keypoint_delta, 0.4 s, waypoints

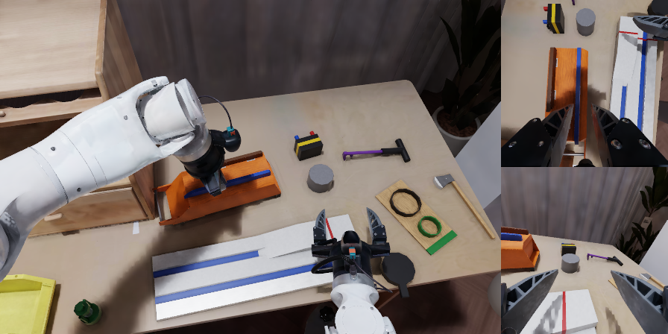R 204 720 344, 7 22 97, 98 -19 -3, 86. L -68 679 406, 24 97 9, 33 0 -95, 27. Camera 817, 0 84 55, 100 0 0

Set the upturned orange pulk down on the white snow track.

L498500511498500505501500497
